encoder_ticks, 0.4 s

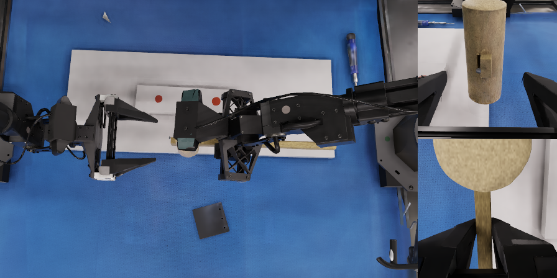R joints 5 8 20 -2 43 8, -23 -40 108, 2 30 -96, 100 -4 1, 10. L joints -6 17 67 -6 -85 1, -22 86 123, -1 -100 -5, -100 1 0, 65. Camera -159 3 794, 21 -3 -98, 1 -100 4
2100,2142,2279,2025,2532,2144,10,1981,2240,2811,1977,1078,2059,65

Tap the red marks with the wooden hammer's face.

2108,2140,2272,2021,2530,2151,0,1981,2240,2811,1977,1078,2059,66
